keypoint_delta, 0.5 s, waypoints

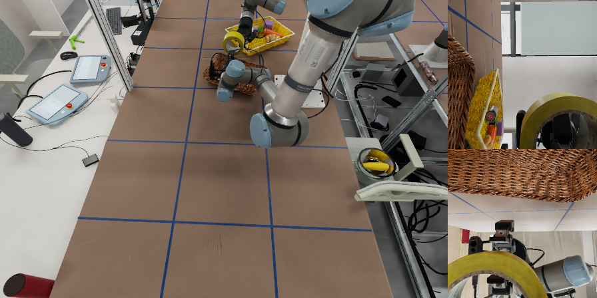R 92 757 1197, -15 18 -97, 99 0 -15, 22. L 38 802 1166, 14 0 99, 0 -100 0, 48. Camera 988, -1 82 57, 100 1 0

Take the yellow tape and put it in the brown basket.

R500500500522500497478500503 L503501532501508500501492500
